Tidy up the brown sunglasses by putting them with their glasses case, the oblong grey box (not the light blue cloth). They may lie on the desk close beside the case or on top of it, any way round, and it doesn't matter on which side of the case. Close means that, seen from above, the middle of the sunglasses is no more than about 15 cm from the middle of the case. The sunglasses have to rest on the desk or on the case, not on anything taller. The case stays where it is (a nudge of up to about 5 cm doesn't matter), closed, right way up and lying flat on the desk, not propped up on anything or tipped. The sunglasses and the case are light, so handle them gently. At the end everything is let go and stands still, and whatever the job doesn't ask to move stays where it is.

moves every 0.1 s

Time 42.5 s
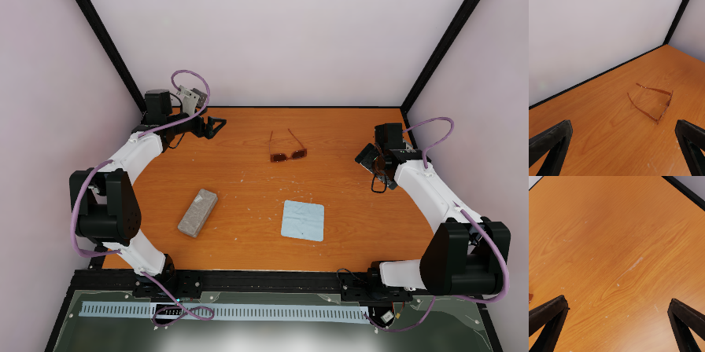C559 R589678366524585547572517433094 L459654403568541561571488430094

L512506498498503503495
L523513496496507506495
L542524494493512511489
L557530492492517515491
L566535490492521519485
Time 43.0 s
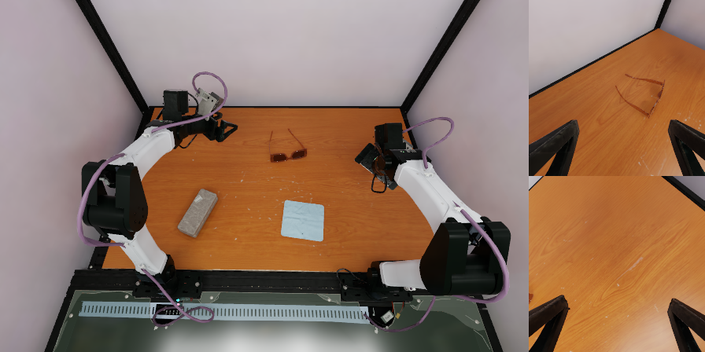C559 R589678366524585547572517433094 L472661402570551550563488423080

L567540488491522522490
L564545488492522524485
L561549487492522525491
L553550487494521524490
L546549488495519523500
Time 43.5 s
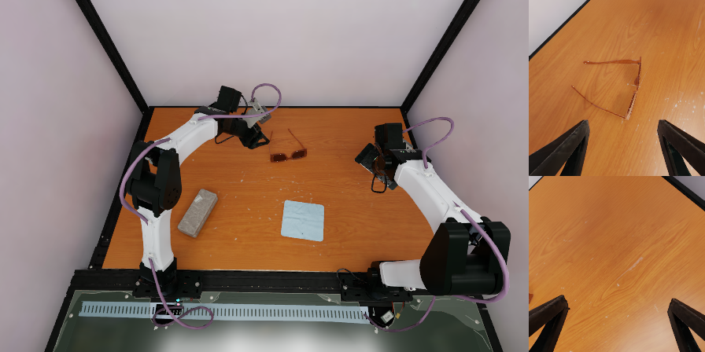C559 R589678366524585547572517433094 L499678398565572524541494409061

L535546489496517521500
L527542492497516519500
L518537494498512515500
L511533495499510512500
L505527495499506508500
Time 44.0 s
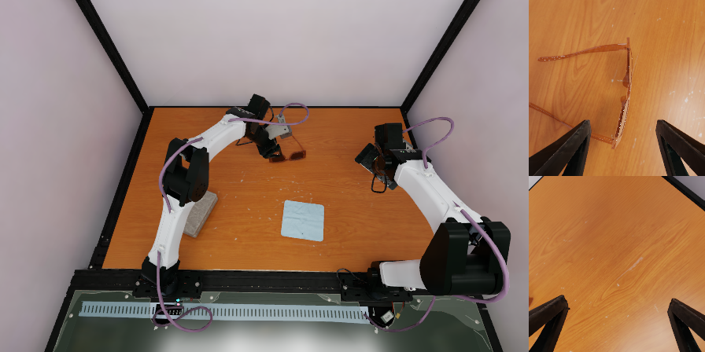C559 R589678366524585547572517433094 L509695396552584511527497404060

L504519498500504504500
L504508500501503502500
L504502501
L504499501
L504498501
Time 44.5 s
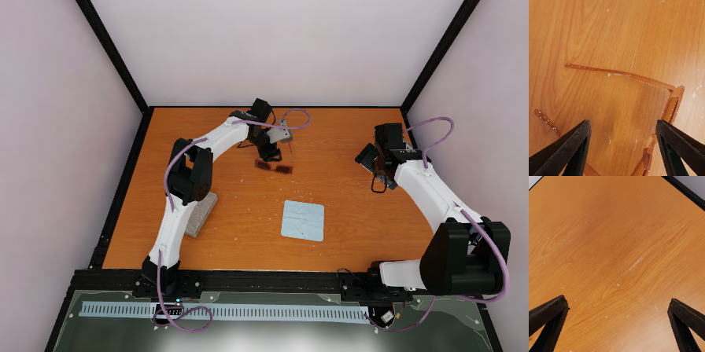C559 R589678366524585547572517433094 L509699396550586510525497403060

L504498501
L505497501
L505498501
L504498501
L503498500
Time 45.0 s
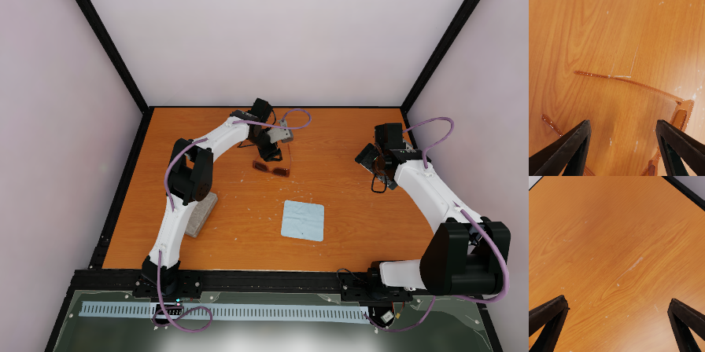C559 R589678366524585547572517433094 L509699396550586510524497403060

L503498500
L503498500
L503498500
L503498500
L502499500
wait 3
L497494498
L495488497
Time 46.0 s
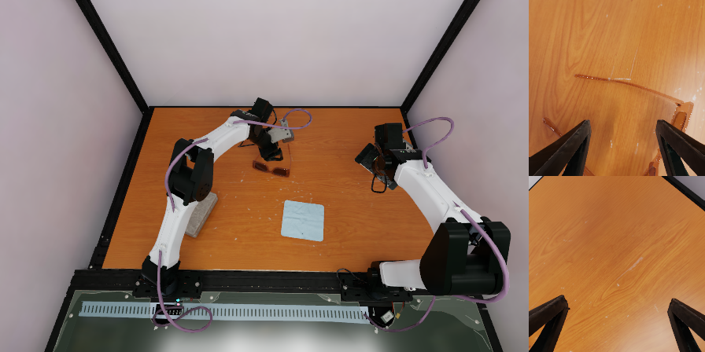C559 R589678366524585547572517433094 L510698396550586510523498403060

L487486493499504499500
L481484491499508499500
L476484487498515498500
L471484484497520497500
L469483483497524497500
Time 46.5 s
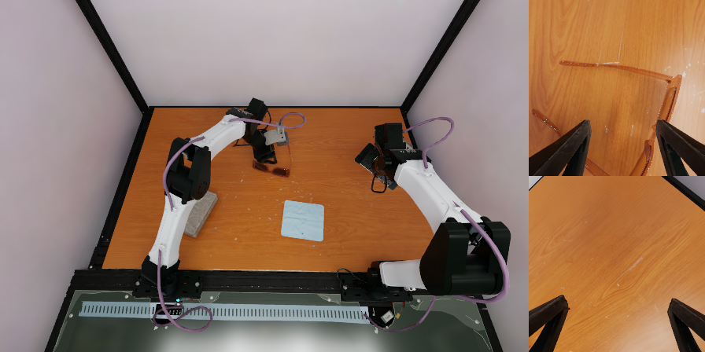C559 R589678366524585547572517433094 L504699393549587501511495401060

L471482482497526496500
L475489479496528496500
L476501474494529498500
L483517471491526499500
L489524470491523500500
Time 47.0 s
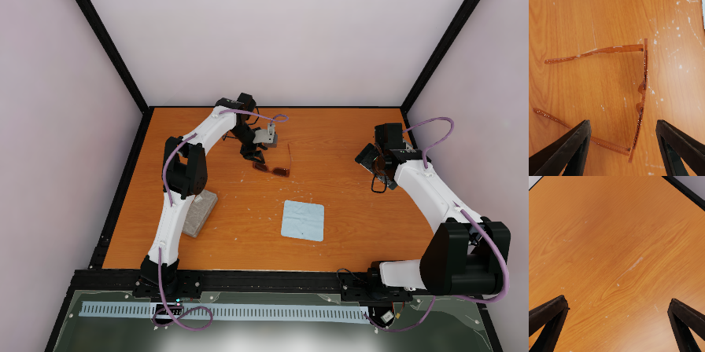C559 R589678366524585547572517433094 L496697390548587487480496402060

L500525473492516499495
L507524477494509498495
L512520482496504497491
L514521484496502497493
L514515488497501496492
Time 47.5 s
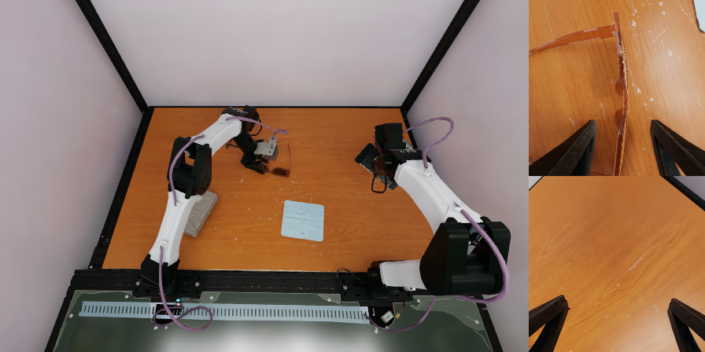C559 R589678366524585547572517433094 L497707384545587478470492405049

L513510493498500496500
L508509493497499497500
L505507493496498498500
L503506492495498498495
L502505491494498498495
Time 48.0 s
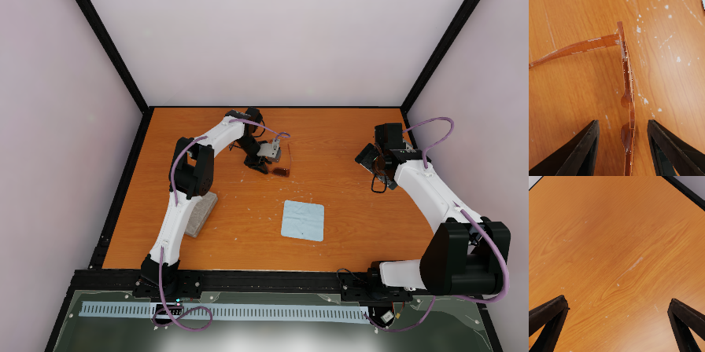C559 R589678366524585547572517433094 L499708385546586480468496405043

L501505491494498498491
L501505490494498499491
L500505490494498499491
L500505490493498499491
L500505490493498499491
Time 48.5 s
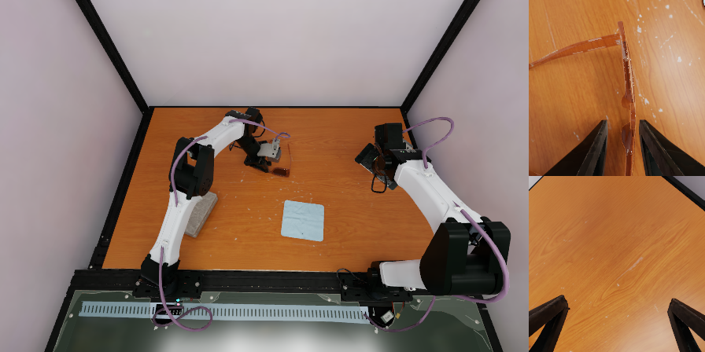C559 R589678366524585547572517433094 L499708385546586480468496405027

L500505490494498499491
L501504490494498499491
L501503491494498498491
L501502491494498498491
L501502491494498498492
